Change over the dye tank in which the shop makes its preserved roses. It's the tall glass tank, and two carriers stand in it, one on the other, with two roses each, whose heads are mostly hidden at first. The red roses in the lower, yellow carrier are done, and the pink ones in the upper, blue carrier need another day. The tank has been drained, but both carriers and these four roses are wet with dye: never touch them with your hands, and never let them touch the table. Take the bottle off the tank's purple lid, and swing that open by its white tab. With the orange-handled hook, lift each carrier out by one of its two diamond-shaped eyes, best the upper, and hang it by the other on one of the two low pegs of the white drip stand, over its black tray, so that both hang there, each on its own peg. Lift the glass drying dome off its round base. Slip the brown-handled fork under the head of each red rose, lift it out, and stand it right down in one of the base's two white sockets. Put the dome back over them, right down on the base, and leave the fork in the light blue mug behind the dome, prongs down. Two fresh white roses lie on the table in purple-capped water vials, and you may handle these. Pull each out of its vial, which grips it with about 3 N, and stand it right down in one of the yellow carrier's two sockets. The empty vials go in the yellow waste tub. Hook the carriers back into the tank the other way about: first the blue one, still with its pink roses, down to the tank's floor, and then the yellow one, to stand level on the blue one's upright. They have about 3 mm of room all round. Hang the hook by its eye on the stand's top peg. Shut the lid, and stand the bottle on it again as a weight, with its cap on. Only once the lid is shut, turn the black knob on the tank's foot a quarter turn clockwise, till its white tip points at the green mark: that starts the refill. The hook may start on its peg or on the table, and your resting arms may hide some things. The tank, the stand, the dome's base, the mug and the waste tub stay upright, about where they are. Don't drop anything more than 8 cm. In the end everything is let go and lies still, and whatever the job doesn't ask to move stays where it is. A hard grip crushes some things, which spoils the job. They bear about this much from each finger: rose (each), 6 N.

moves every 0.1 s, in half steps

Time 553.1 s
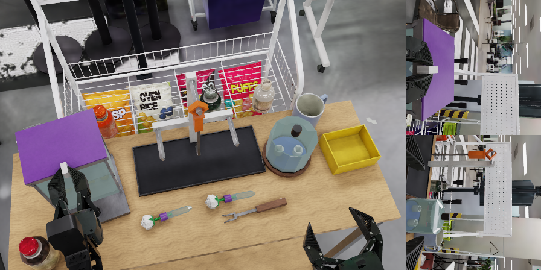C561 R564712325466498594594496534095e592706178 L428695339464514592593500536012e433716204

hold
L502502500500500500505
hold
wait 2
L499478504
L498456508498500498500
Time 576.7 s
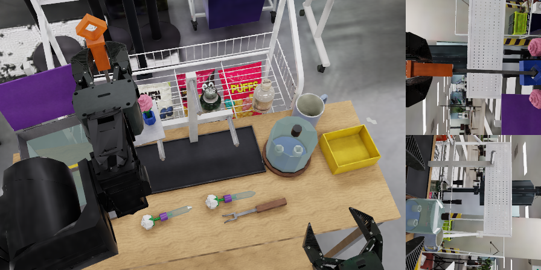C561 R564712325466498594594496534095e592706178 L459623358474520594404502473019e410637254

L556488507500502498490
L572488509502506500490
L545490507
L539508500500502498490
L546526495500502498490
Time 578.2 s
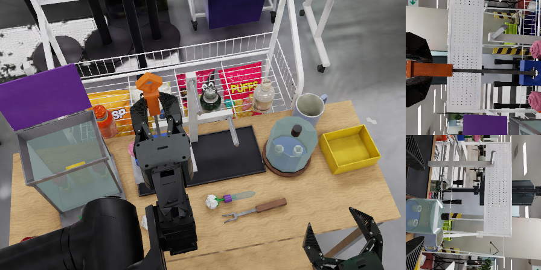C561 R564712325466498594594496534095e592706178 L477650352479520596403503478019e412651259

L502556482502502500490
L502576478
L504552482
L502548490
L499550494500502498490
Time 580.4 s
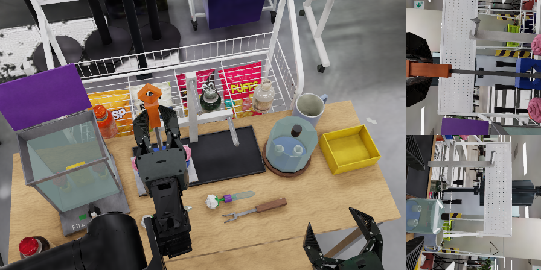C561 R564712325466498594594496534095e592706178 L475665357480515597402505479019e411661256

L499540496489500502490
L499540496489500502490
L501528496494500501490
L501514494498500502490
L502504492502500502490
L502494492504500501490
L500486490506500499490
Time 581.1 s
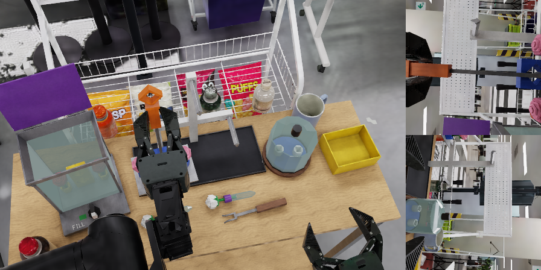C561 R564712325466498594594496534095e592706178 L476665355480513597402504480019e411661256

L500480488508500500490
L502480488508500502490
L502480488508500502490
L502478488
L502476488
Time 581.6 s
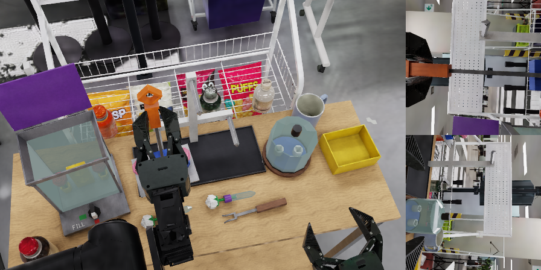C561 R564712325466498594594496534095e592706178 L476660353480508598402504480019e410661255

L506474473
L508480459
L511498455
L510506459
L505528475e500530492
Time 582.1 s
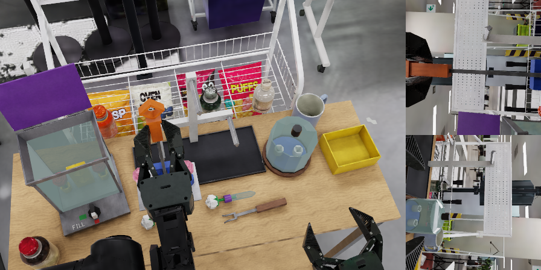C561 R564712325466498594594496534095e592706178 L478659344480507598402504480019e409661254

L504538491e502536492
L500538498
L500528498
L498524500
L498520500
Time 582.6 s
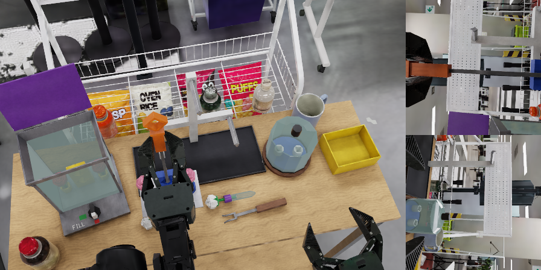C561 R564712325466498594594496534095e592706178 L478667343480507598402504480019e410667253

L498516500
L498514500
L498514500
L498514500
L498510500
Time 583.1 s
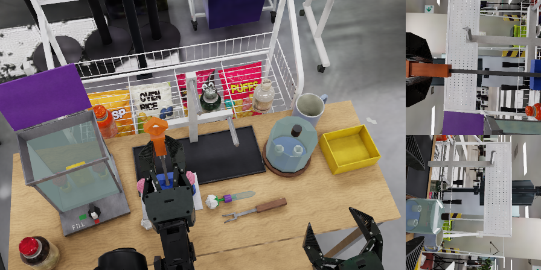C561 R564712325466498594594496534095e592706178 L478671343480508598402504480019e410669252

L498504502e503514496
Le502512498
hold
L500496500
L500496500
hold
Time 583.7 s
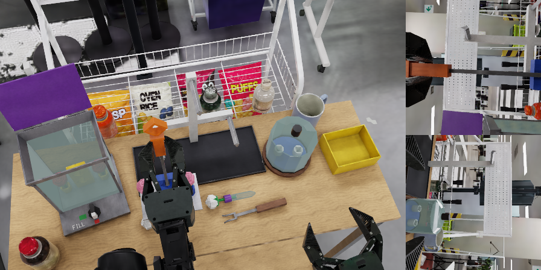C561 R564712325466498594594496534095e592706178 L478671344480508598402504480019e410670251

hold
hold
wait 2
L494500527500498500490
L486502556
L484500546
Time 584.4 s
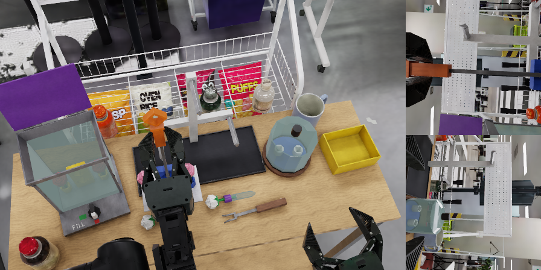C561 R564712325466498594594496534095e592706178 L477672350480508598402504480019e411671253

L483498541500494500490
L488500551
L484498548
L484496538e507506506
L489496533e507508506
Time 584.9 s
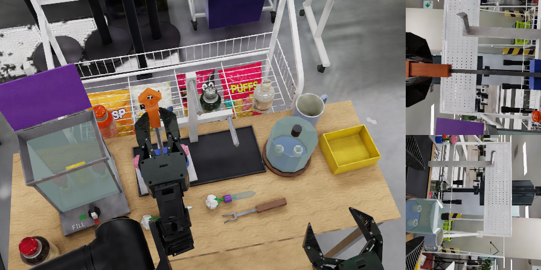C561 R564712325466498594594496534095e592706178 L474671360478507597403505478019e413671256

L489502533
L492502531
L490500531
L489498533
L489496533
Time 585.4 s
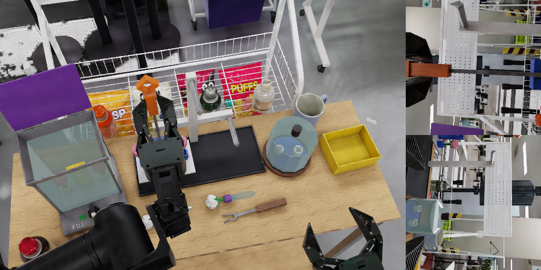C561 R564712325466498594594496534095e592706178 L473672368478508597403505478019e415671257

L492508519
L494518507
L500526502
L500518500
L500512500
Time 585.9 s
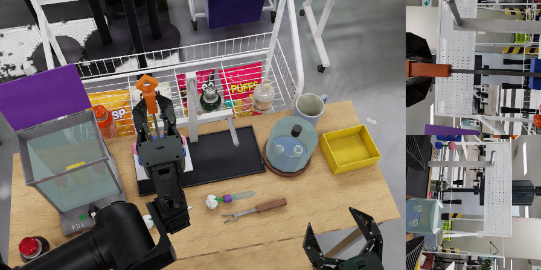C561 R564712325466498594594496534095e592706178 L472675370478507597403505478019e416673258

L500516500
L500522500
L500526500
L498526500
L498520500
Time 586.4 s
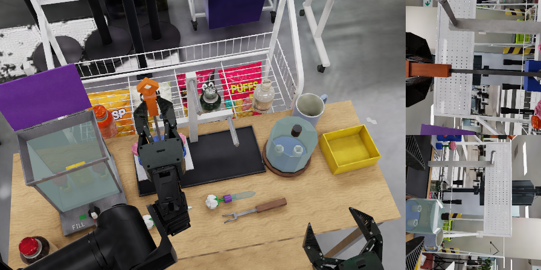C561 R564712325466498594594496534095e592706178 L472678370478507597403505478019e416674257

L498514500
L498510500
L498510500
L498508500
L498504500
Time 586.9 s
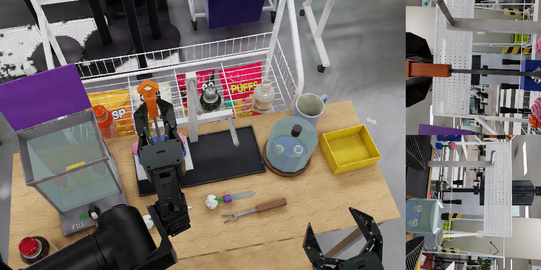C561 R564712325466498594594496534095e592706178 L472679370478507597403505478019e416674257

hold
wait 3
L503500484
L509500467
L514500460
L514500462
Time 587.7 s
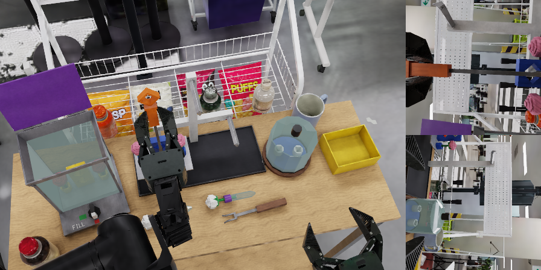C561 R564712325466498594594496534095e592706178 L473679364477508597403505477019e415675255

L510498469
L509498475
L507486487
L505474495
L500434498
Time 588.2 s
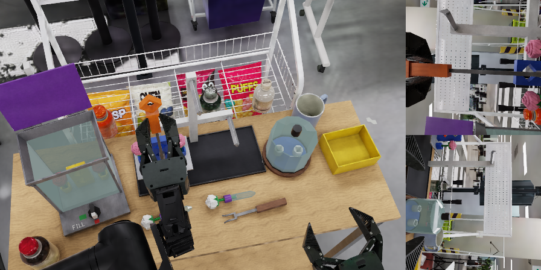C561 R564712325466498594594496534095e592706178 L474677360478509597403504477019e413673254

L500402498
L480386486508498502490
L463390472508496502490e477466485
L452398466506494501490e472468476
L450396463508494502490
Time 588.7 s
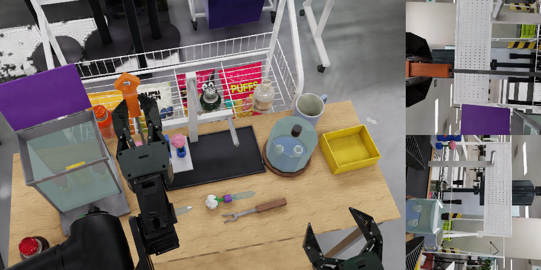C561 R564712325466498594594496534095e592706178 L465653355474506596404504474019e408664252

L444406464507494504490
L440416465508494502490
L436442473508494502490
L437460479505494503490
L450478484
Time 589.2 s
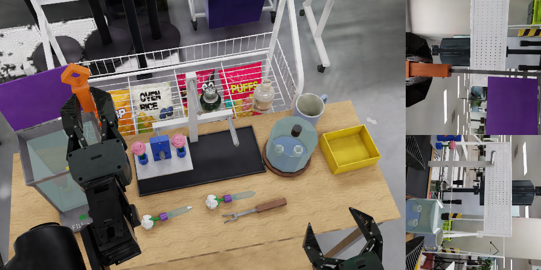C561 R564712325466498594594496534095e592706178 L449639348468502595405503468019e400656240

L449486488506496501490
L439500490506496501490
L438510491504496501490
L462502494
L472504496
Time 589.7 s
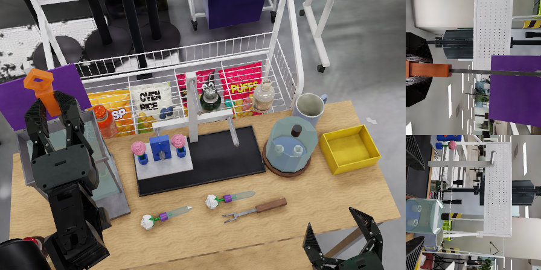C561 R564712325466498594594496534095e592706178 L436639346466499594406503466019e396655228

L470504496502498500490
L468504496
L476504497
L476504497
L482504498502498500490
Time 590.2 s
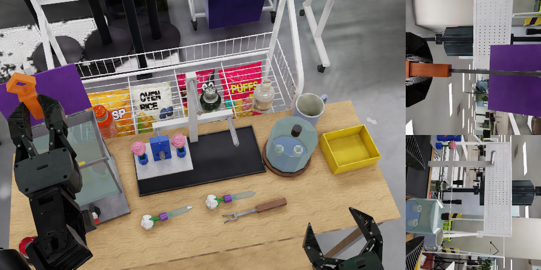C561 R564712325466498594594496534095e592706178 L429640346465498594406503465019e395654222

L484502499e500508492
L486504499
L484500499
L484500499502498500490
L490498498
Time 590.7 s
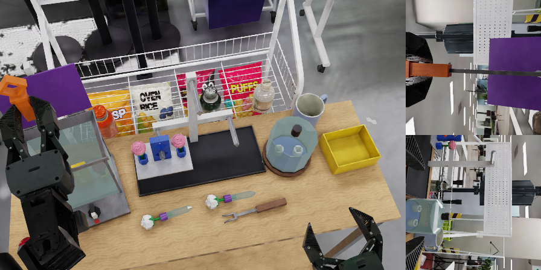C561 R564712325466498594594496534095e592706178 L425641345464497593407503464019e394655220

hold
hold
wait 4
L498530502500498500490
L498560502
L500562502496498499490
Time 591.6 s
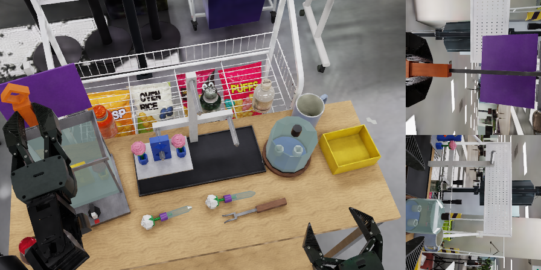C561 R564712325466498594594496534095e592706178 L425648346462497593407503462019e394657219

L500558500
L500562500500498500490
L500564502
L500562502
L498566502
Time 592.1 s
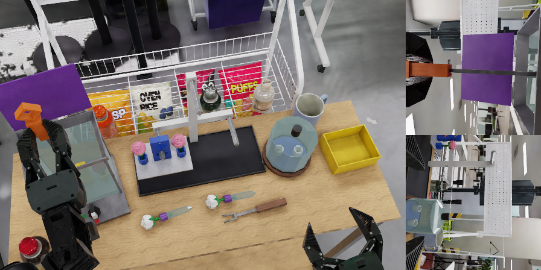C561 R564712325466498594594496534095e592706178 L425662345461496592408503461019e395662219

L500572500
L498570500
L500572502
L500572502
L498568502
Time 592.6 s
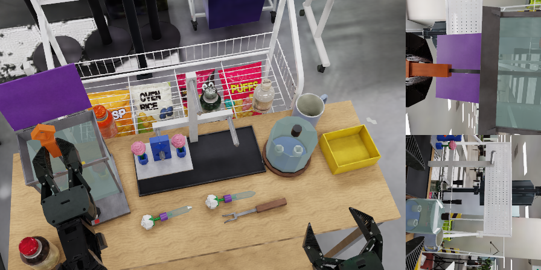C561 R564712325466498594594496534095e592706178 L425679345461497592408503461019e396668220

L498568502
L498560502e510536500
L498542500e508530500
L496530501
L496518509
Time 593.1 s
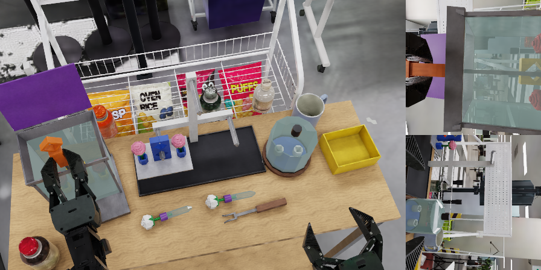C561 R564712325466498594594496534095e592706178 L424690346461497592408503461019e398674220

L495508515
L490500520
L489494524
L490494520
L492494517
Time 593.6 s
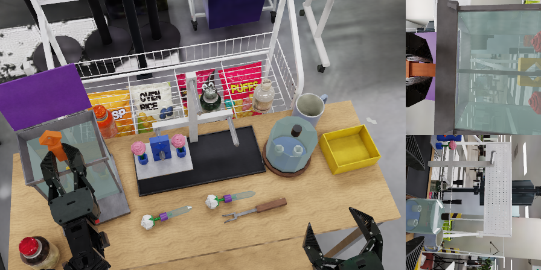C561 R564712325466498594594496534095e592706178 L423691350461498592408503461019e399675222

L492496517
L494496517
L493496515
L493496515
L494494511
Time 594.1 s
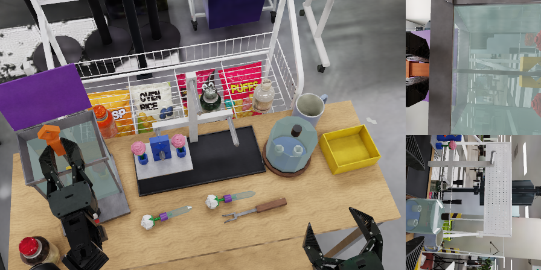C561 R564712325466498594594496534095e592706178 L421691353461498592408503461019e400676224

L497494505
L499494504
L499494504
L499494504
L498496502
hold
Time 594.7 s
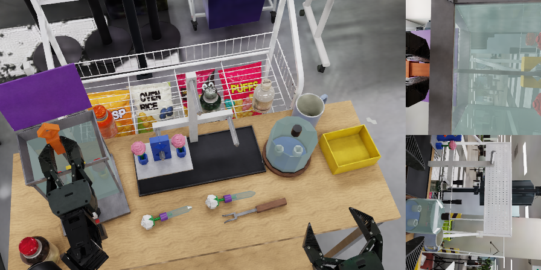C561 R564712325466498594594496534095e592706178 L421691354461497592408503461019e399675224

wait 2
L500478500
L500456500
L504420499
L504402499
L506378501
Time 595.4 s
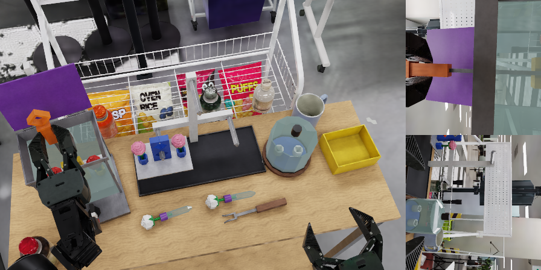C561 R564712325466498594594496534095e592706178 L421676354461499592408502461019e398670224

L504378499
L505380497
L505378497
L504378499e499480514
L502378498e502482521
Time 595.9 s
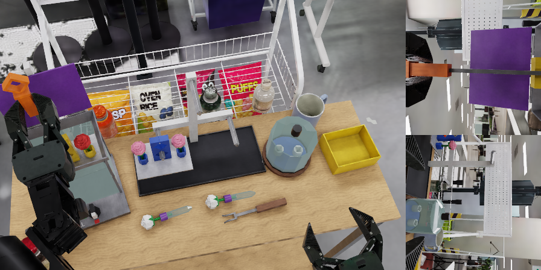C561 R564712325466498594594496534095e592706178 L421652354461499592408502461019e396662225

L503380496
L500382498
L525402497506502501490
L550426496504506501490
L570468496500510500490
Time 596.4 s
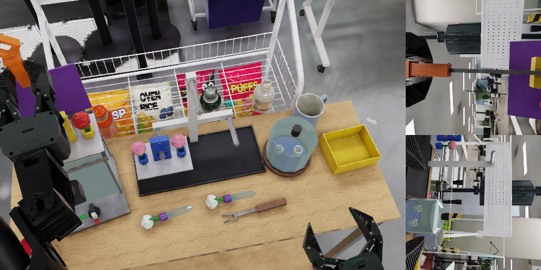C561 R564712325466498594594496534095e592706178 L428628354464498593407503464019e398657234

L571480494504510501490
L577496493502510500490
L554498495502508502490
L556496495502508502490
L566496495500508500490
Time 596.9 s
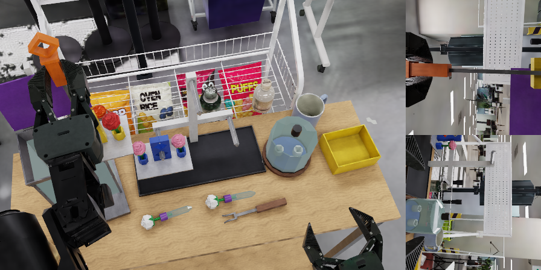C561 R564712325466498594594496534095e592706178 L444627353471498596404503471019e401658241

L581496494500512500490
L554494495502508500490
L552500494502508500490e518516530
L564502495502508500490e527518538
L577506495500510500490
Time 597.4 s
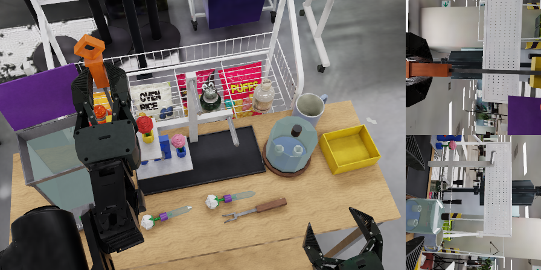C561 R564712325466498594594496534095e592706178 L460627352478498598402503478019e407661250

L549504498
L549504498502504500490
L562510498502504500490
L576516497500508500490
L549508498
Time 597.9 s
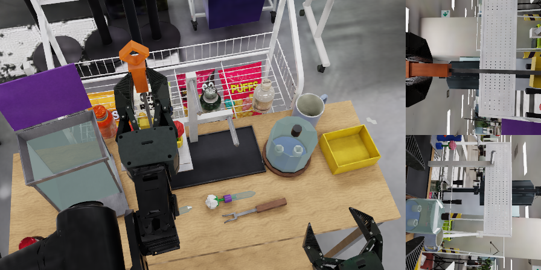C561 R564712325466498594594496534095e592706178 L475630352483498599401503483019e414663259

L547512499
L555518499502502500490
L569528500
L545520501
L546524503500504500490
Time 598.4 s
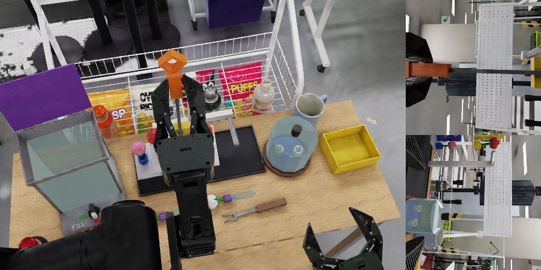C561 R564712325466498594594496534095e592706178 L488635352485497599401502485019e423666266

L555526503
L567538501e553534529
L547526501e539528518
L540532502
L546536503
